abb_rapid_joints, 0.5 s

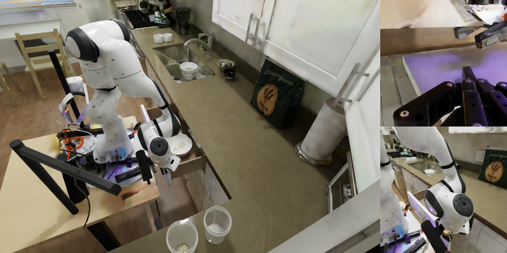R joints -25 4 -35 -158 27 138 -81, 177 -230 130, 5 42 -91, 0 91 42, 0. Camera 69 -880 1013, 28 67 -69, 92 -39 0
MoveAbsJ [-25.2,3.9,-34.6,-157.9,26.8,137.8,-81.4], vmax, fine, tool0;
g_MoveTo 0.0;

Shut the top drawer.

MoveAbsJ [-25.4,8.4,-28.2,-153.4,52.2,136.4,-102.2], vmax, fine, tool0;
